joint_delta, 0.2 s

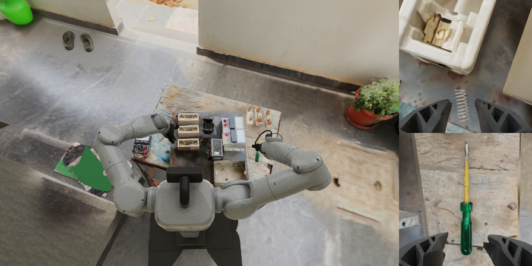R joints 72 -36 -115 -117 135 10 -16, 353 -426 133, 39 -8 -92, -21 -98 0, 40. L joints -3 -58 37 -81 -73 35 -20, 472 102 43, 11 -26 -96, -92 -40 0, 22. Camera -183 -40 1382, 46 -1 -89, 0 -100 2

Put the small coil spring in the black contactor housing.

R500500500500500500500499 L505497501506501497502500
